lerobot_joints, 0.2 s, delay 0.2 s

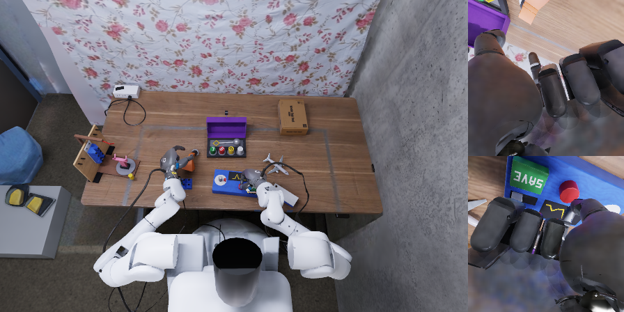R joints -60 -40 -42 -143 -59 -57 45, 390 -42 82, -8 30 -95, -95 27 17, 0, tips -48 -160 222, -51 -164 224, -21 -142 134, -1 -145 130, 17 -145 120. L joints 68 43 22 -128 -3 47 35, 532 216 120, 47 -43 -77, 65 76 -3, 42, tips -79 142 216, -80 196 217, -35 150 115, -16 152 116, 7 158 113. Camera -142 16 1306, 49 -2 -87, 0 -100 2
{"right_j1.pos": -59.9, "right_j2.pos": -39.6, "right_j3.pos": -42.4, "right_j4.pos": -142.8, "right_j5.pos": -59.2, "right_j6.pos": -57.1, "right_j7.pos": 45.5, "right_grip.pos": 0, "right_thumb_x.pos": -47.9, "right_thumb_y.pos": -160.2, "right_thumb_z.pos": 221.9, "right_index_x.pos": -50.6, "right_index_y.pos": -164.0, "right_index_z.pos": 223.9, "right_middle_x.pos": -20.5, "right_middle_y.pos": -141.6, "right_middle_z.pos": 133.6, "right_ring_x.pos": -0.7, "right_ring_y.pos": -144.8, "right_ring_z.pos": 129.9, "right_little_x.pos": 17.2, "right_little_y.pos": -145.5, "right_little_z.pos": 119.6, "left_j1.pos": 68.2, "left_j2.pos": 43.3, "left_j3.pos": 22.0, "left_j4.pos": -128.4, "left_j5.pos": -3.0, "left_j6.pos": 46.6, "left_j7.pos": 35.4, "left_grip.pos": 44, "left_thumb_x.pos": -79.1, "left_thumb_y.pos": 141.9, "left_thumb_z.pos": 216.3, "left_index_x.pos": -79.6, "left_index_y.pos": 195.5, "left_index_z.pos": 217.1, "left_middle_x.pos": -35.4, "left_middle_y.pos": 149.9, "left_middle_z.pos": 115.0, "left_ring_x.pos": -15.6, "left_ring_y.pos": 151.7, "left_ring_z.pos": 115.9, "left_little_x.pos": 7.4, "left_little_y.pos": 157.6, "left_little_z.pos": 113.5}

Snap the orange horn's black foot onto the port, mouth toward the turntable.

{"right_j1.pos": -59.9, "right_j2.pos": -39.6, "right_j3.pos": -42.4, "right_j4.pos": -142.8, "right_j5.pos": -59.2, "right_j6.pos": -57.1, "right_j7.pos": 45.5, "right_grip.pos": 0, "right_thumb_x.pos": -48.3, "right_thumb_y.pos": -159.5, "right_thumb_z.pos": 222.3, "right_index_x.pos": -50.4, "right_index_y.pos": -163.5, "right_index_z.pos": 223.6, "right_middle_x.pos": -20.6, "right_middle_y.pos": -141.7, "right_middle_z.pos": 133.6, "right_ring_x.pos": -0.7, "right_ring_y.pos": -144.8, "right_ring_z.pos": 129.9, "right_little_x.pos": 17.2, "right_little_y.pos": -145.5, "right_little_z.pos": 119.5, "left_j1.pos": 71.1, "left_j2.pos": 33.1, "left_j3.pos": 21.5, "left_j4.pos": -126.4, "left_j5.pos": -3.3, "left_j6.pos": 46.5, "left_j7.pos": 44.0, "left_grip.pos": 43, "left_thumb_x.pos": -79.3, "left_thumb_y.pos": 141.6, "left_thumb_z.pos": 216.4, "left_index_x.pos": -79.4, "left_index_y.pos": 195.0, "left_index_z.pos": 217.0, "left_middle_x.pos": -35.4, "left_middle_y.pos": 149.9, "left_middle_z.pos": 115.0, "left_ring_x.pos": -15.6, "left_ring_y.pos": 151.7, "left_ring_z.pos": 115.9, "left_little_x.pos": 7.3, "left_little_y.pos": 157.7, "left_little_z.pos": 113.4}
